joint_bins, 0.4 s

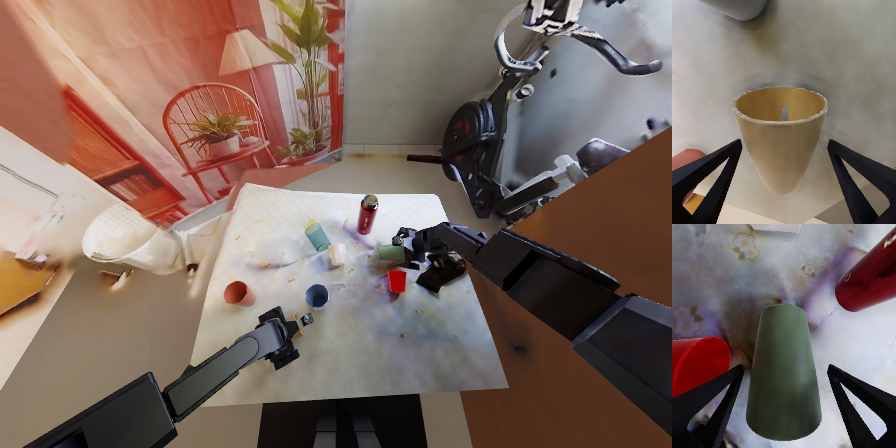R joints -32 23 56 -37 20 44 -15, 516 -204 38, 12 49 -87, 99 -3 12, 98. L joints -11 -30 -48 87 0 -10 -55, 248 185 36, 9 3 -100, -88 -46 -10, 99. Torso joints 64. Base. Camera 217 24 760, 50 0 -87, 0 -100 0

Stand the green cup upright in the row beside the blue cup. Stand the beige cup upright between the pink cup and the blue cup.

126 123 131 139 131 124 122 150 129 130 127 121 126 129 131 149 128 128 128 128
